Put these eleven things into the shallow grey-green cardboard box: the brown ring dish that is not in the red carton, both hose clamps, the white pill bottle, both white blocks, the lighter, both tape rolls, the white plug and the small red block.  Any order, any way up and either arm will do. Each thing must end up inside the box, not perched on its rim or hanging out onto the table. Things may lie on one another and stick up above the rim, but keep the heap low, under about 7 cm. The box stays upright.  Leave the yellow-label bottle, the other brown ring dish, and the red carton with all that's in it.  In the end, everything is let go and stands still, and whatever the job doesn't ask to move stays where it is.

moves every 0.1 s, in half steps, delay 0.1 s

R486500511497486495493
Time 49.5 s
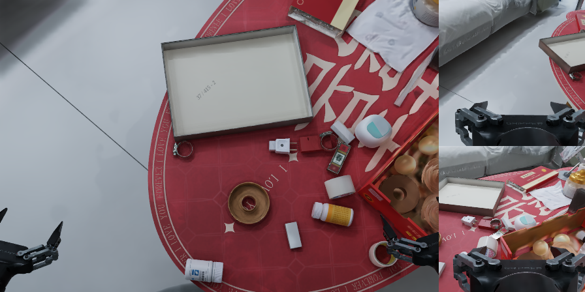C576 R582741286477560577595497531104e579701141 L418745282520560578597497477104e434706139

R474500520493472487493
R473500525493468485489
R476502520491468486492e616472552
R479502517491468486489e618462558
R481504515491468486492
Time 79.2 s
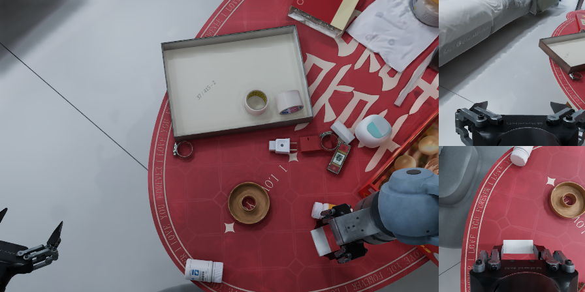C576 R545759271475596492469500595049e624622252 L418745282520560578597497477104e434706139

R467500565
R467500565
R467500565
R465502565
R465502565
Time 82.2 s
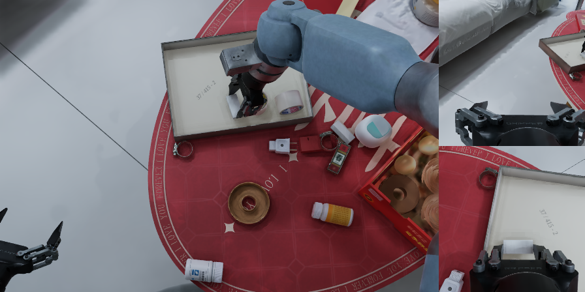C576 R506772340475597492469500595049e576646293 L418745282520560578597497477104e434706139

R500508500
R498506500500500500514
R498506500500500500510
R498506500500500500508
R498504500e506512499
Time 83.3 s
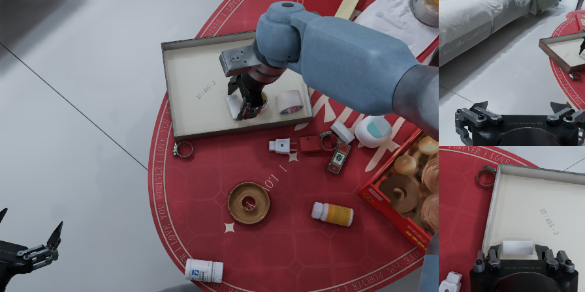C576 R506773340476597492469500595058e577648293 L418745282520560578597497477104e434706139

R512432499503494493500
R523438493502492489500
R538452487501488487500
R552462486503488487500
R560476482503488485500e524472486
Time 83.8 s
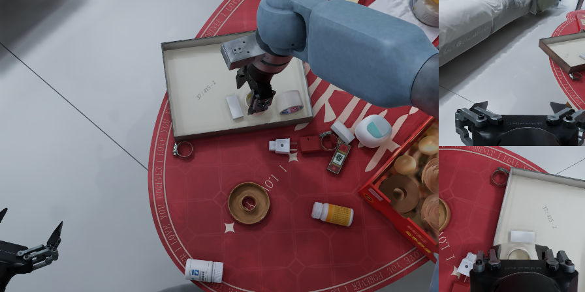C576 R513759339484598492463501593058e579637291 L418745282520560578597497477104e434706139

R561484480502486483500e522476487
R559492479500486484500
R561494480502486483500
R565498479502484483505
R565498477502484483505
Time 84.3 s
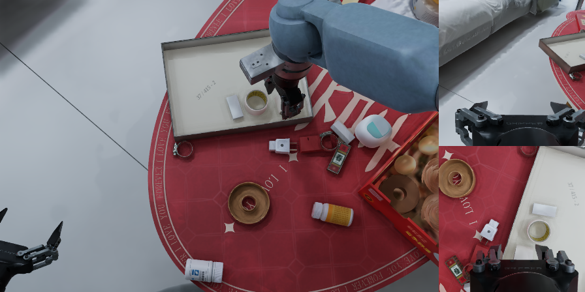C576 R529756335500600494452506588059e583630288 L418745282520560578597497477104e434706139

R565500479502486481505
R565502479502486481500
R563504480502486483500
R563506478503486485500
R538504485500492492500
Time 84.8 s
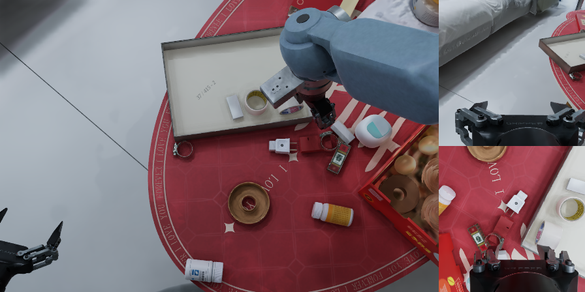C576 R546757330516599497443512581064e585624286 L418745282520560578597497477104e434706139

R530508487501494494500
R535512492502494491500
R538514487500494492500
R521508493e512506497
R515510495500496498500e510510500
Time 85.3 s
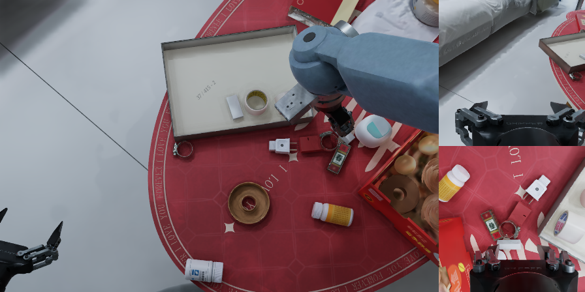C576 R555759328523597499439515578064e586623285 L418745282520560578597497477104e434706139

R511516495500498498500
R511518495499498496500
R512514497
R508512500502498498500
R508510500
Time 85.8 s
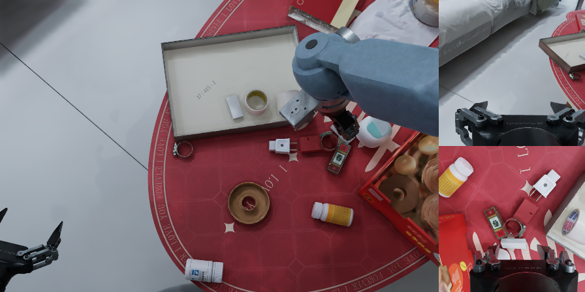C576 R557762327525597500438516577064e587625285 L418745282520560578597497477104e434706139

R507510496500498498500
R507510496
R506510499500498498500
R504506499
hold
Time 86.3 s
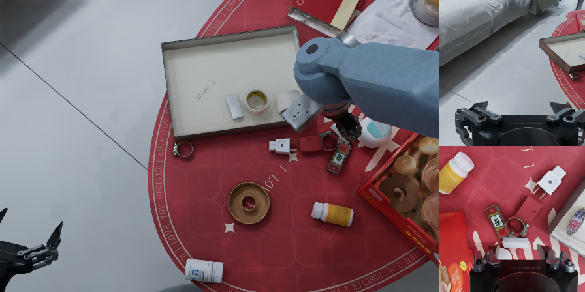C576 R559764327527596500438517576064e587626286 L418745282520560578597497477104e434706139

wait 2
R504514499
R510528498
R511532495
R510526498
R506520501
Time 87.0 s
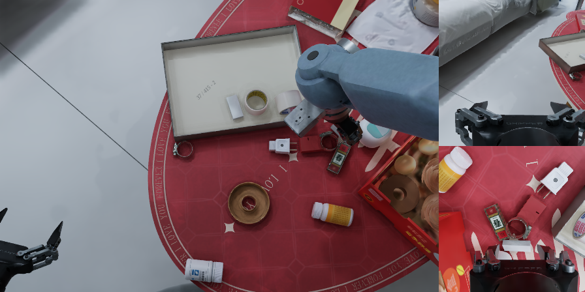C576 R561769326527596500437517576064e587629287 L418745282520560578597497477104e434706139

R504516501
R502508502500500500460
R502502500502500500460
R500500500502500500460
R500500498500500500460
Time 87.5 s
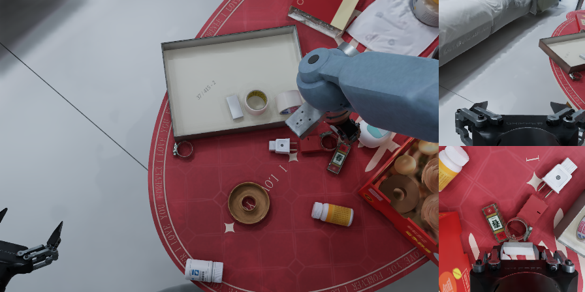C576 R562772326527596501437517576050e587631287 L418745282520560578597497477104e434706139

R500498502500500500460
R500498502500500500460
R500486502
R500474500
R500458500
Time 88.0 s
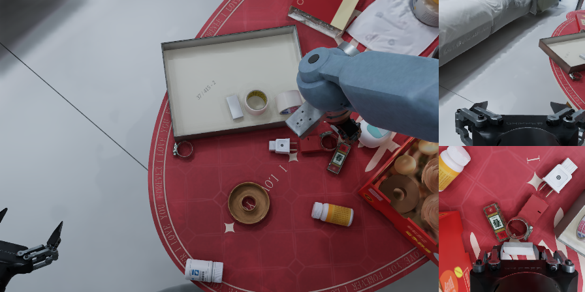C576 R562770326527596501438517576050e587630287 L418745282520560578597497477104e434706139

R498448498
R496454501
R496468499
R497486497
R498496498
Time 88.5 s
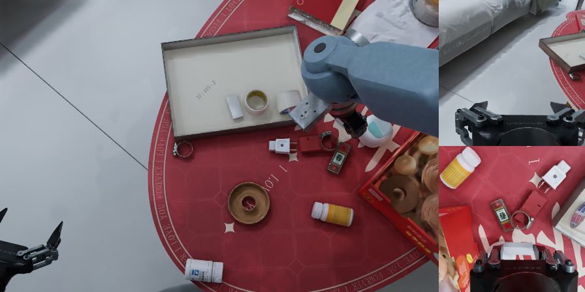C576 R562760326527596501438517576050e589623284 L418745282520560578597497477104e434706139

hold
hold
R488480511500506502490
R477462526502512502490
R468462548509516502490
R461476554509518502490
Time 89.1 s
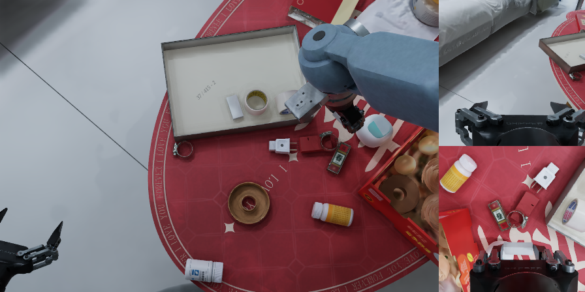C576 R559756329526597500442516580050e588622284 L418745282520560578597497477104e434706139

R461490554507520503490
R459496556507522503490
R461498556509524502490
R459498556509524504490
R459500556507524505490
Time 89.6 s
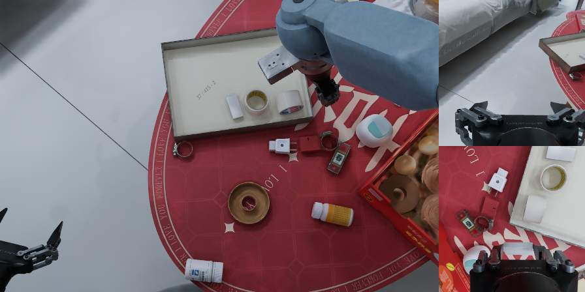C576 R548753342524597501459509591050e580626288 L418745282520560578597497477104e434706139

R461502556507524503490
R461504556509522502490
R461506556509520502490
R462516552507518503490
R462524550505518503490e461554517
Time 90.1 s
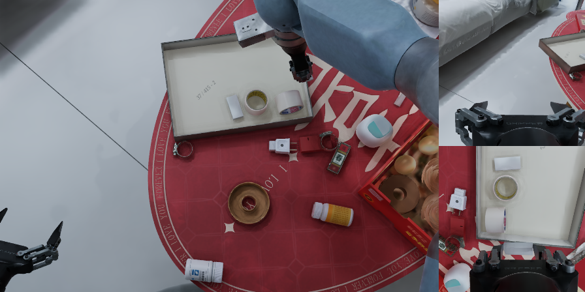C576 R538754355521598503477502597050e571633293 L418745282520560578597497477104e434706139

R478540532502512502490e474556514
R491546516502506502490
R499542506
R499532504
R498526502
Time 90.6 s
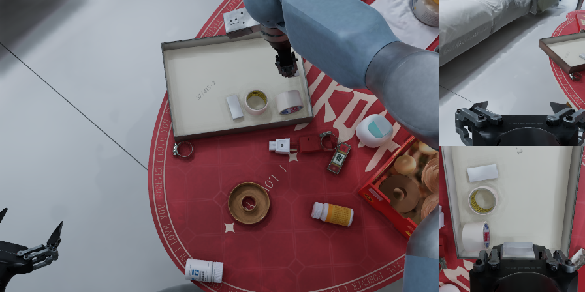C576 R534764360520598503484500599050e565644295 L418745282520560578597497477104e434706139

R498522502
R498518502
R500516502
R500514502
R498514502
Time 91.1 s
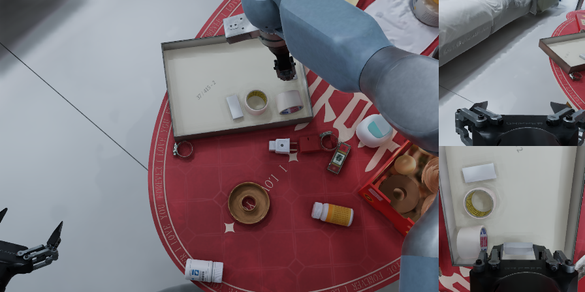C576 R534768360520598503484500599050e564648296 L418745282520560578597497477104e434706139

R498512502
R500510502502500498514e504518499
R501508504502500498510e506516501
R498506498498500502508
hold
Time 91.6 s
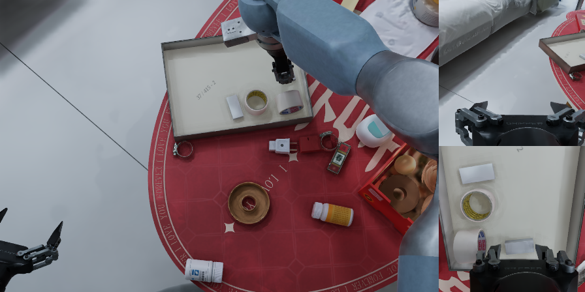C576 R534771360521598503484500599059e564650296 L418745282520560578597497477104e434706139

hold
hold
hold
R500474502
R500448500
R500432500
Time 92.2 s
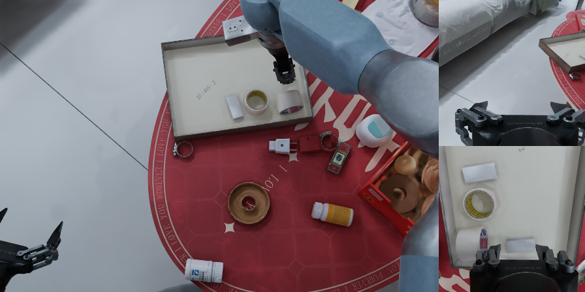C576 R534768360520598503484501599059e566649295 L418745282520560578597497477104e434706139

R498436492500502502500
R498458466500504508500
R500476447501504512500
R503490432497504515495
R496494427498504519495
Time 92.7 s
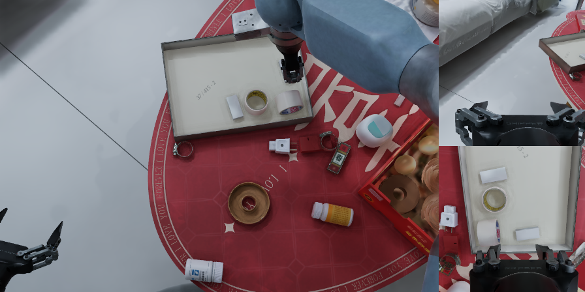C576 R535757354514599503488499599059e577639292 L418745282520560578597497477104e434706139

R499498431499506521492
R496500427497506521495e572484465
R496500429497508521493e565482463
R503500432499506521500
R503508430499506521500
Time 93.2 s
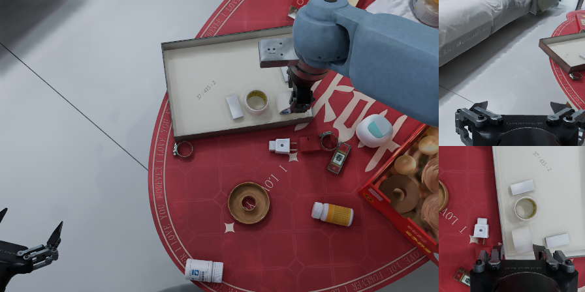C576 R535756337495600501495499600049e596636284 L418745282520560578597497477104e434706139

R494512430499506521500
R494508454498502511500e522488481
R494514462498502509500e508482490
R495516470500504510500
R501524461498504509500
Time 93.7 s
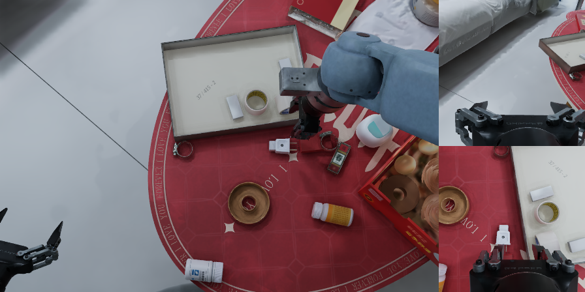C576 R534758325482598502500498600047e607636276 L418745282520560578597497477104e434706139

R498516474
R494514483499500504500e493486504
R494518491499502504500e487484507
R500520492498502502500
R499516494
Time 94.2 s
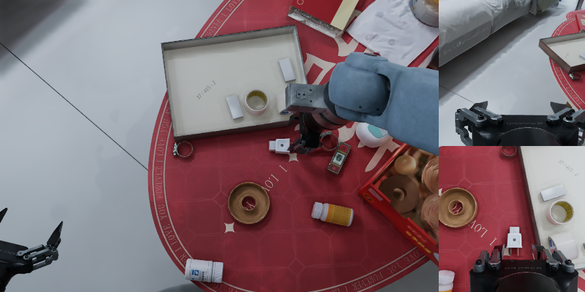C576 R533763320477597501502500600047e609636275 L418745282520560578597497477104e434706139

R501514494
R499512496500502502500e489488507
R499514494e487484507
R501512496500500502500
R499508496
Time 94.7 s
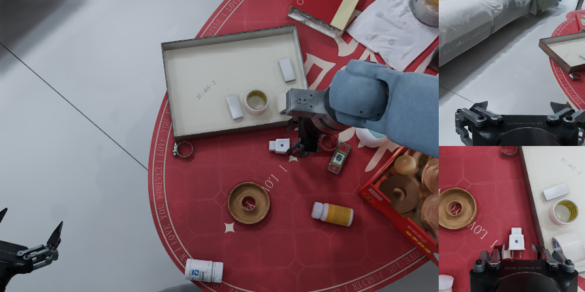C576 R533766319475597501503499600047e608636276 L418745282520560578597497477104e434706139

R502506498
Re493492504
Re493492504
hold
hold
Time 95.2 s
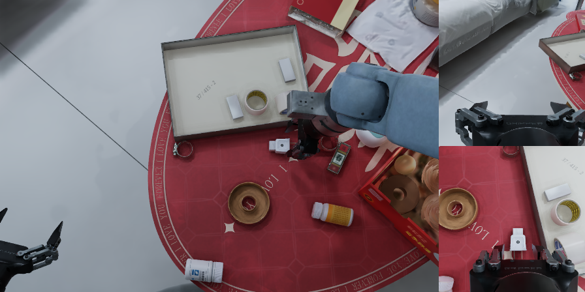C576 R532767319474597501503500600047e607635276 L418745282520560578597497477104e434706139

hold
R496514501
R492528500
R491530496
R491524498
R492518500e481498515
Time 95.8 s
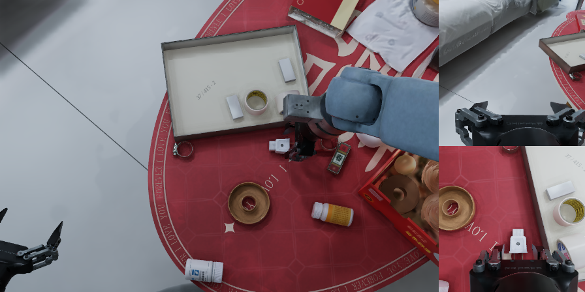C576 R532771319474597501503499600047e605637278 L418745282520560578597497477104e434706139

R494514499e480494513
R502508500500498498460
R502502502500500500460
R500500500500500500464
R500500500500500500472
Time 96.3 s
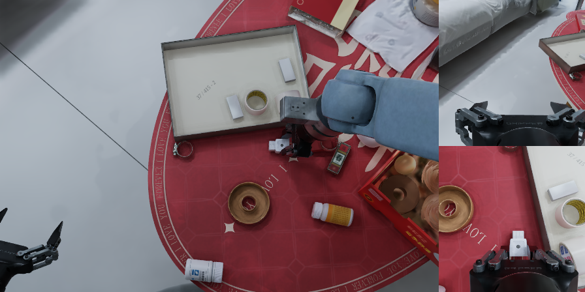C576 R531774319474597501503500600028e603637280 L418745282520560578597497477104e434706139

R500500500500500500472
R500500500500500500472
R500486500
R500474500
R498456498
R498446498
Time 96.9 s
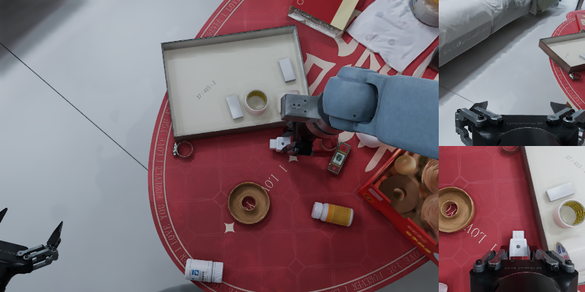C576 R531770319475597501503500600028e603635279 L418745282520560578597497477104e434706139

R498454500
R498468498
R499486496e492478500
R498494498e490484502
hold
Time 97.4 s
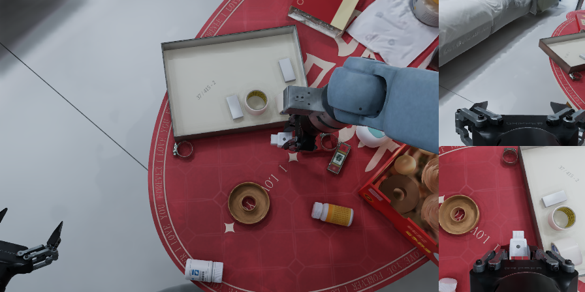C576 R531762319474597501503500600028e604629277 L418745282520560578597497477104e434706139

hold
hold
R498484511498516500490
R496466526498532500490
R490466539502536502490
R488478540502536502490e484480504
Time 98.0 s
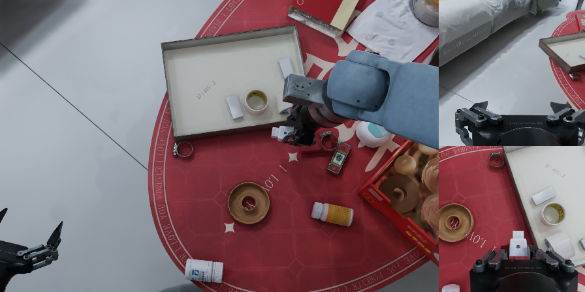C576 R530758323475597504519500598028e604628276 L418745282520560578597497477104e434706139

R491490533500536500490e474478512
R497492540502534498490
R498496535500536500490
R493496532500536500490e476490512
R493498532500536500490e467480516
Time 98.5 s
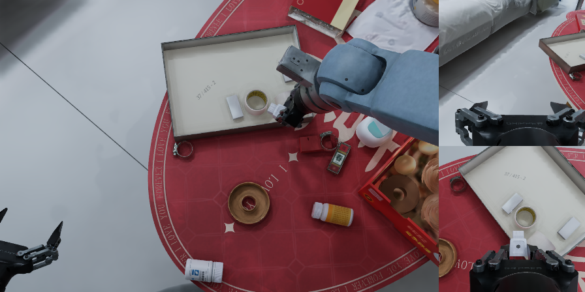C576 R528756332478597513551501586028e601627278 L418745282520560578597497477104e434706139

R496496536502534500490
R498500535502536500490
R493502532500536500490e461486517
R491500531500534500490e449476520
R501498539502536498490
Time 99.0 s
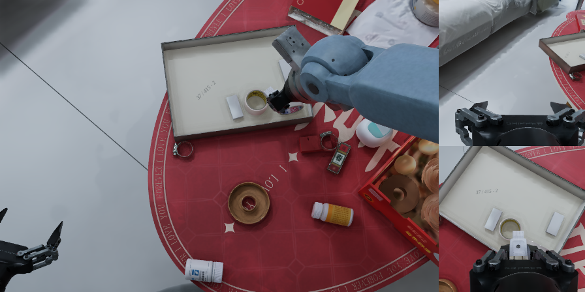C576 R526756340483597519577501564028e593624282 L418745282520560578597497477104e434706139

R499500539502536498490
R492500537502536500490e459496517
R488500540500536502490e457496518
R498502544502536500490
R497510552502536498490
